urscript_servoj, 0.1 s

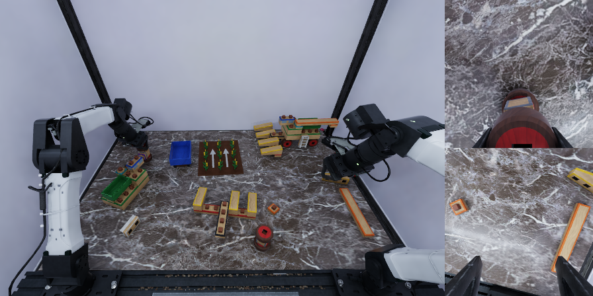R joints 19 64 65 -66 1 0, 241 -328 201, 39 11 -91, 27 -96 0, 63. L joints -2 129 111 -52 8 19, 518 373 81, 34 -15 -93, -35 -94 2, 51. Camera -179 3 660, 76 1 -65, 0 -100 -1
servoj([0.3325, 1.1224, 1.1318, -1.1576, 0.0124, 0.0061]) # right
rq_move(85) # right
servoj([-0.0363, 2.2518, 1.9383, -0.9094, 0.1422, 0.3315]) # left
rq_move(117) # left

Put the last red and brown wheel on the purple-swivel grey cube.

servoj([0.3329, 1.1185, 1.1410, -1.1664, 0.0100, 0.0075]) # right
rq_move(82) # right
servoj([-0.0425, 2.2418, 1.9239, -0.8880, 0.1285, 0.3314]) # left
rq_move(229) # left
